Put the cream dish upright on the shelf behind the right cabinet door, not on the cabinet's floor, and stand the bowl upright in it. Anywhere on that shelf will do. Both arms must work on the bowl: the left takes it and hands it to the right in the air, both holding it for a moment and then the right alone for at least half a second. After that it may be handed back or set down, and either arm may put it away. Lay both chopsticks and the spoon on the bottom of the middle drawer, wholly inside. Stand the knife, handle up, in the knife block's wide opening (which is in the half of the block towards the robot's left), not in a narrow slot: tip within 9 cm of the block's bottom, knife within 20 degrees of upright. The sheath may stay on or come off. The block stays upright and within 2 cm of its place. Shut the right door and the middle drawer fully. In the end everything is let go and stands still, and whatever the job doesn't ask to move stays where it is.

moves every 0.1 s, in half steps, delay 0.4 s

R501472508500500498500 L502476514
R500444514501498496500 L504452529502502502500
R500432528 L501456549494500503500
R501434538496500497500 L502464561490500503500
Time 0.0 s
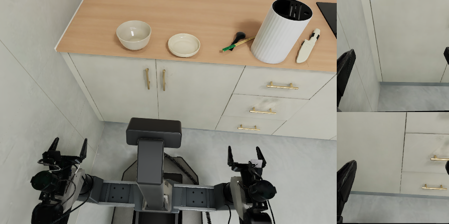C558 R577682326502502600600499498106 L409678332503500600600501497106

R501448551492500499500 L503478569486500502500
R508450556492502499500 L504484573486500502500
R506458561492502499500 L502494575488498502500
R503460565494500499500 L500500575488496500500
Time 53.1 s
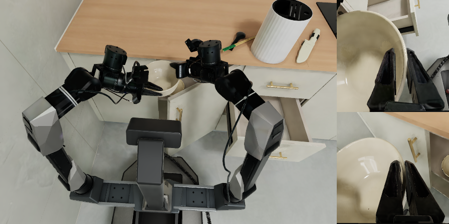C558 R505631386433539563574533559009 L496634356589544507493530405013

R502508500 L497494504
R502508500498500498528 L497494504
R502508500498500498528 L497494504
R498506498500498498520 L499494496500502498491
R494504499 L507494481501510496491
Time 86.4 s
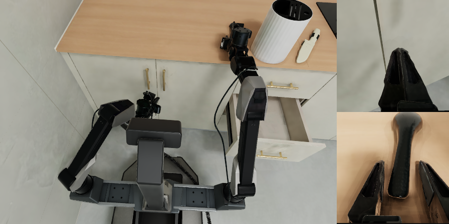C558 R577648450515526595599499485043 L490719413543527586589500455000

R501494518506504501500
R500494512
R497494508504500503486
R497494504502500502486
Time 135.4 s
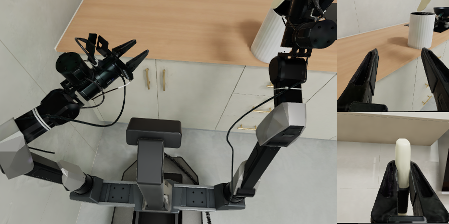C558 R586543386509422562598498482016 L483592364573482566567499426052

R519502507500506500490
R517502506
R518502504500506502490
R518500504
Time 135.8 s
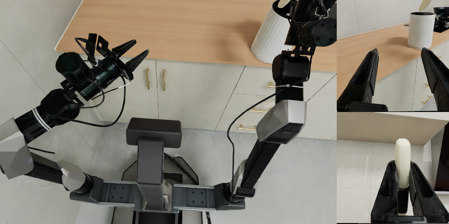C558 R590544388512422561597498478016 L483592364573482566567499426052

R516500504500504500490
R510500503
R504500503
hold
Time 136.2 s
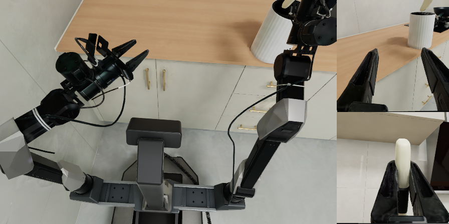C558 R593544389515422561597498475016 L483592364573482566567499426052

hold
hold
hold
hold
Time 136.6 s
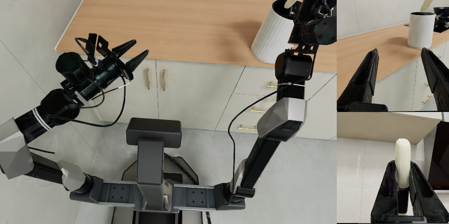C558 R595544389516422561596498473016 L483592364573482566567499426052

hold
hold
R506512517496500501490
R509522534492500501490
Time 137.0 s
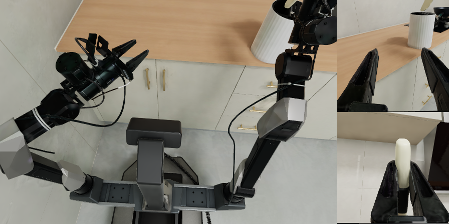C558 R595544389516422561596498473016 L483592364573482566567499426052

R512530546490500503490
R513536552490500503490
R513538552490500503490
R513538550489500505490
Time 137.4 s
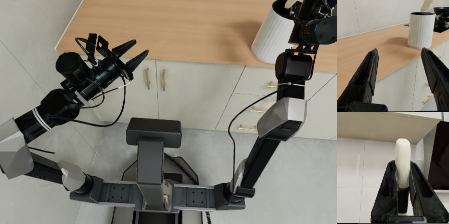C558 R596545390516423561596498473016 L483592364573482566567499426052

R512538546489500505490
R512536544489500505490
R514540544487500504490
R514542544487500504490
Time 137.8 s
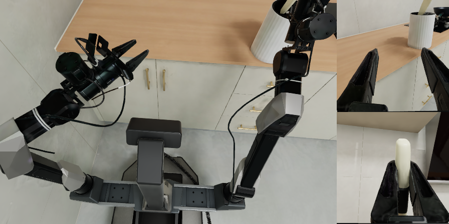C558 R598551400517428567596498473016 L483592364573482566567499426052

R514544544487500504490
R514546546485500504490
R513552548483500506490
R512552546481500505490
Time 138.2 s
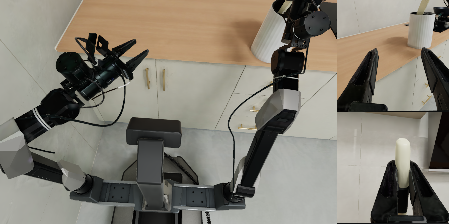C558 R600558408518433572596498473016 L483592364573482566567499426052

R510554544481500505490
R511552540481500505490
R511550536483500506490
R511552536483500506490
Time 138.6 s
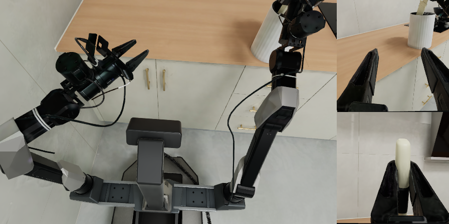C558 R602566415520440577596497473016 L483592364573482566567499426052

R508540527487500504490
R507536523487500504490
R507534523487500504490
R505532521489500505490
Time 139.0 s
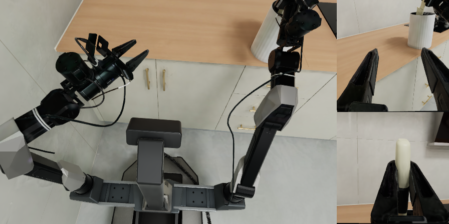C558 R603573421521448583596497474016 L483592364573482566567499426052

R504518513
R503512506
R503514506496502501490
R503518508494502503490
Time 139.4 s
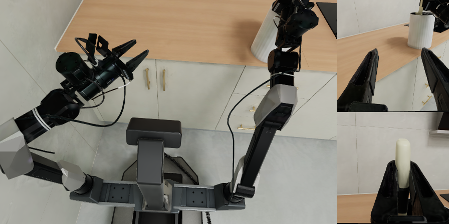C558 R604579425522455587597497474016 L483592364573482566567499426052

R504524513492500503490
R502522512494500503490
R503520510494500501490
R501516508
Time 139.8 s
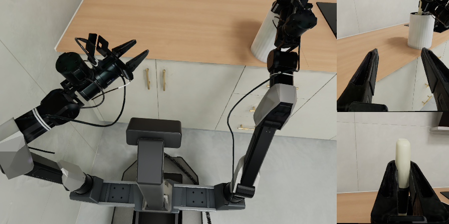C558 R605579426522456587597498474016 L483592364573482566567499426052

R501516506
R501514506
R501512506
R501510504
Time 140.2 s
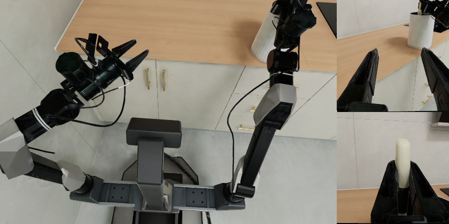C558 R605581426523458588596498474016 L483592364573482566567499426052

R501510504
R500506502
hold
hold
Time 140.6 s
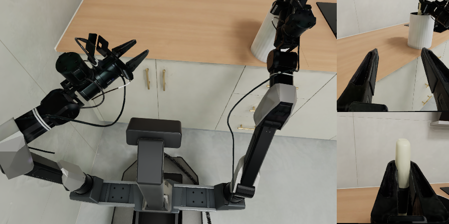C558 R605582427523459588596498474016 L483592364573482566567499426052

hold
hold
hold
hold
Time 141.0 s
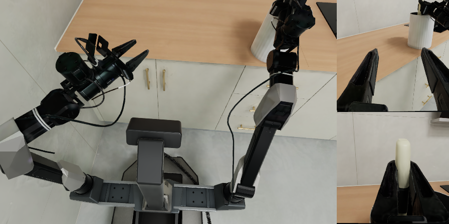C558 R606583427523460589596497474016 L483592364573482566567499426052

R500500502500500500530
R500500502500500502530
R500500502500500502522
hold
hold
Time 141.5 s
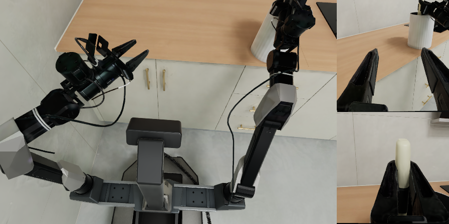C558 R606583427523460589596498474019 L483592364573482566567499426052

hold
hold
R496488483
R491476464
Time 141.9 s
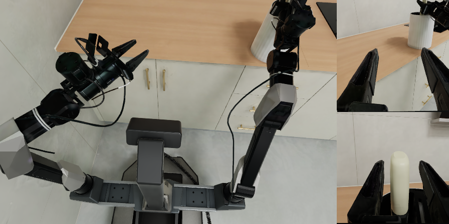C558 R606583427523460589596498474043 L483592364573482566567499426052

R487464450
R485464445
R487472452
R486476456
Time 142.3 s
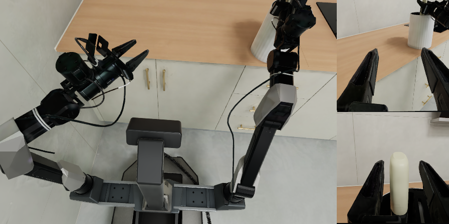C558 R605582426524460589596498473043 L483592364573482566567499426052

R486478458
R486476456
R490488472
R495496489
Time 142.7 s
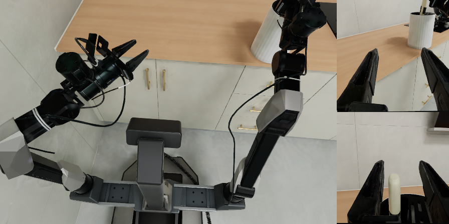C558 R603574416524459588596498473043 L483592364573482566567499426052

R498506502
R499512508
R499510506
R499510506
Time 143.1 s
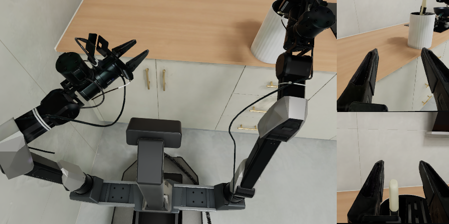C558 R601569408524458588596499474043 L483592364573482566567499426052

R499510506
R499506504
R499504504
hold
hold
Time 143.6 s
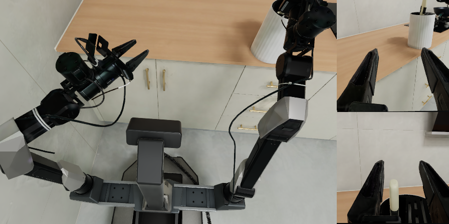C558 R601569408523459588596499474043 L483592364573482566567499426052

hold
hold
hold
hold
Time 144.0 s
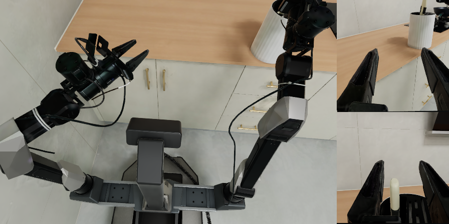C558 R601570409523459588596498474043 L483592364573482566567499426052

hold
hold
hold
hold
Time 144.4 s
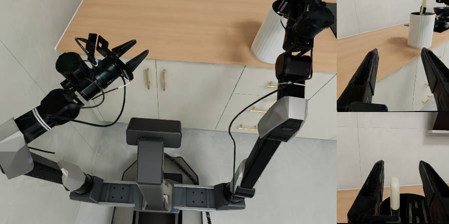C558 R601570409524460588596498474043 L483592364573482566567499426052

hold
hold
hold
hold
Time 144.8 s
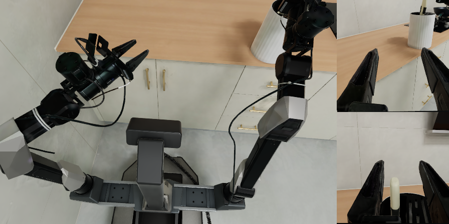C558 R601570409524460589596498474043 L483592364573482566567499426052

done
